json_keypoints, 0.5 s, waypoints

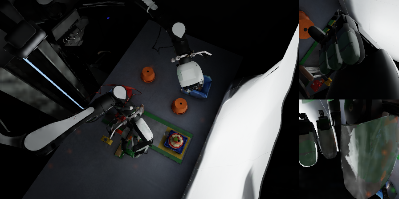R 472 -90 113, -1 -57 -82, -100 -2 2, 39, tips 33 103 73, 35 40 79, 22 75 8, 38 73 -4, 53 71 -16. L 550 290 142, -4 -4 -100, 67 -74 0, 29, tips 27 -101 79, 26 -45 81, 19 -74 16, 35 -73 4, 52 -73 -8. Camera 571 -108 850, -18 32 -93, 87 49 0
{"right": {"points": [472.7, -21.2, 211.3, 501.1, -89.3, 112.2, 442.4, -90.4, 113.6], "thumb": [33.5, 103.3, 73.4], "index": [34.7, 40.0, 79.2], "middle": [21.8, 75.0, 8.3], "ring": [38.1, 72.7, -4.3], "little": [53.3, 70.7, -16.2]}, "left": {"points": [554.3, 294.4, 261.6, 566.2, 271.8, 141.8, 533.0, 308.1, 141.7], "thumb": [26.8, -100.8, 79.0], "index": [26.2, -45.3, 81.0], "middle": [19.0, -73.7, 16.0], "ring": [35.5, -73.3, 4.2], "little": [51.6, -73.1, -7.6]}}

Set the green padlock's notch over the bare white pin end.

{"right": {"points": [471.2, -22.8, 193.6, 480.9, -87.9, 92.7, 460.6, -88.4, 93.1], "thumb": [33.5, 103.4, 73.4], "index": [34.7, 39.9, 79.3]}, "left": {"points": [553.6, 293.4, 261.9, 567.5, 269.6, 142.1, 531.1, 309.0, 142.0], "thumb": [26.9, -99.6, 78.8], "index": [26.2, -46.4, 80.6]}}
